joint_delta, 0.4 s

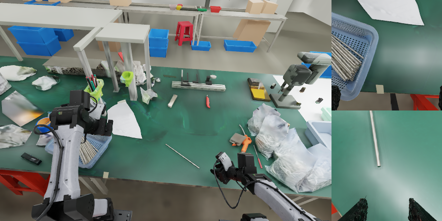R joints 7 64 26 -16 -30 -27, 251 -196 80, 45 55 -71, 71 -70 -9, 41. L joints 13 77 100 -84 5 11, 277 364 320, 48 3 -88, 2 -100 -2, 94. Camera -117 62 877, 70 3 -72, 8 -100 3

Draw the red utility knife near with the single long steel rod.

R532606429765443475499
